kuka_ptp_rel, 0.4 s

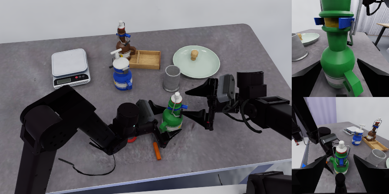R joints 3 67 31 -4 -59 -37, 266 -147 164, 35 87 -34, 93 -37 0, 75. L joints -48 123 47 61 25 9, 277 -115 51, 26 -94 -24, -96 -26 0, 87. Camera -117 14 717, 60 -6 -80, -10 -100 0

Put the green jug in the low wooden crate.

R: GRIP(75.8)
L: PTP_REL {A1 1.20, A2 -1.90, A3 -3.86, A4 1.80, A5 1.15, A6 0.34}
L: GRIP(87.8)
